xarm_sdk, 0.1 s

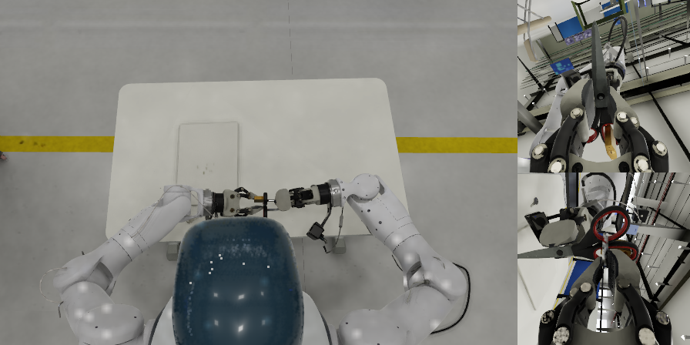R 368 -83 219, -19 98 -3, -17 0 99, 6. L 383 -37 149, 7 -98 -18, 94 1 33, 16. Camera 29 -18 1306, 36 -1 -93, 2 -100 2
right.set_servo_cartesian([368.1, -83.1, 218.7, 92.0, 9.6, -168.9])
right.set_gripper_position(44)
left.set_servo_cartesian([382.6, -36.5, 149.2, 118.2, 67.8, 30.7])
left.set_gripper_position(110)

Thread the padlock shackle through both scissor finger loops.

right.set_gripper_position(0)
left.set_servo_cartesian([382.4, -45.1, 149.7, 118.0, 67.8, 30.5])
left.set_gripper_position(0)
